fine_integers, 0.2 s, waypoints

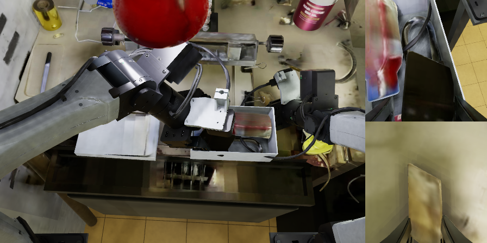R 350 -251 10, 54 20 -81, 34 -94 0, 27. L 212 -56 166, -14 -63 -76, -97 25 -3, 54. Camera 3 1 705, 40 -1 -91, -1 -100 1
35035,-25070,1026,-28523,-4962,-9103,2719,21212,-5616,16561,15435,-20182,5968,5444

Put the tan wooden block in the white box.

34306,-26078,4443,-28593,-5166,-8588,1696,21415,-4649,18612,14818,-19457,7433,5426
